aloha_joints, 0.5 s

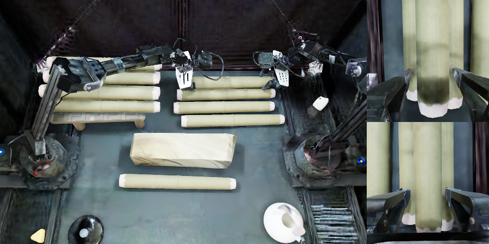R joints -82 6 35 35 48 -106, 321 -327 64, 5 43 -90, 100 1 6, 52. L joints 35 38 -20 -14 48 40, 315 -45 67, 8 -43 -90, -100 -4 -7, 57. Camera -303 17 959, 44 -2 -90, -1 -100 2
[0.619, 0.672, -0.343, -0.237, 0.829, 0.694, 0.89, -1.438, 0.097, 0.604, 0.612, 0.846, -1.857, 0.81]

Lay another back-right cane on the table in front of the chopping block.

[0.619, 0.674, -0.343, -0.237, 0.830, 0.694, 0.45, -1.438, 0.097, 0.605, 0.611, 0.845, -1.856, 0.44]
